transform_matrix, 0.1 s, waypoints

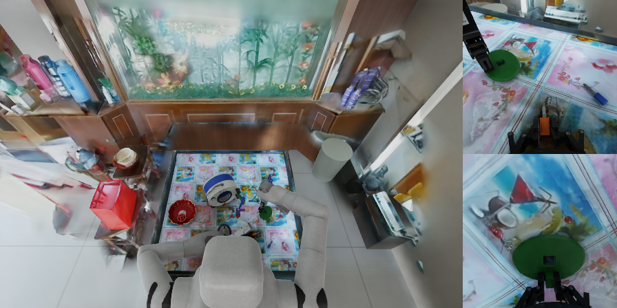R 494 -177 22, -1 -2 -100, -84 55 0, 13. L 340 -114 14, 40 -77 -50, -89 -46 0, 17. Camera -72 14 1237, 64 0 -77, 2 -100 1
right matrix: -0.549 -0.836 -0.011 0.494 -0.835 0.549 -0.016 -0.177 0.020 0.001 -1.000 0.022; gripper: 0.013
left matrix: 0.232 -0.889 0.395 0.340 -0.442 -0.458 -0.771 -0.114 0.866 0.004 -0.499 0.014; gripper: 0.017

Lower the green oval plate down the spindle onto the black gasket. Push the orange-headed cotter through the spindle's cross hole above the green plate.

right matrix: -0.554 -0.833 -0.005 0.493 -0.833 0.554 -0.009 -0.177 0.010 -0.001 -1.000 0.032; gripper: 0.000
left matrix: 0.235 -0.883 0.407 0.341 -0.445 -0.470 -0.762 -0.113 0.864 -0.002 -0.503 0.015; gripper: 0.000
